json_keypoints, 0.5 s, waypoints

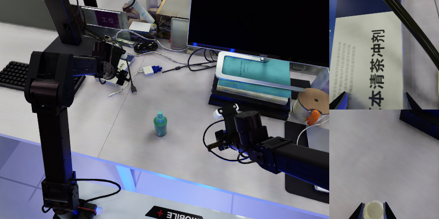R 310 -103 59, 59 38 -71, 55 -84 0, 20. L 537 349 23, 63 6 -77, -16 -97 -20, 56. Camera -121 0 725, 59 12 -80, 20 -98 0
{"right": {"points": [239.0, -148.5, 144.2, 298.8, -86.2, 58.5, 320.5, -119.4, 58.7]}, "left": {"points": [461.4, 341.7, 115.9, 531.0, 312.1, 15.3, 543.0, 385.8, 30.8]}}

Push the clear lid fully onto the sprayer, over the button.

{"right": {"points": [239.4, -147.4, 163.9, 304.9, -93.9, 78.2, 315.7, -110.8, 78.2]}, "left": {"points": [459.2, 339.7, 101.5, 524.5, 304.7, -0.3, 538.2, 378.4, 11.4]}}
